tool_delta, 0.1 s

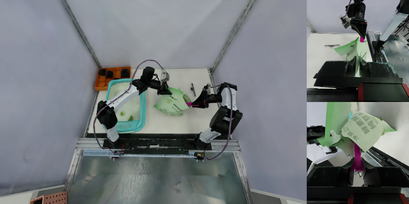R 257 741 390, -86 48 19, 45 87 -19, 20. L 95 674 449, 96 23 -15, -13 -11 -99, 10. Camera 970, -3 87 49, 100 3 0

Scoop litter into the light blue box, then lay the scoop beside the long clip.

R502471480503518494480 L481485478502508498491
